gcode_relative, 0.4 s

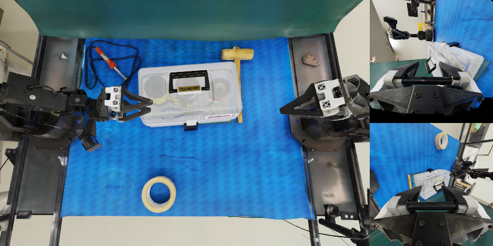R -30 -226 293, -8 65 -75, -9 75 66, 62. L 8 117 192, 3 -97 -23, -1 23 -97, 61. Camera -138 10 678, 20 0 -98, 1 -100 0

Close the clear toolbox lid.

T1 G91 G1 X0.0 Y0.0 Z0.0 A0.0 B0.0 C0.0 S61.9
T2 G91 G1 X-2.8 Y35.7 Z56.2 A-7.2 B-0.1 C-0.8 S62.4
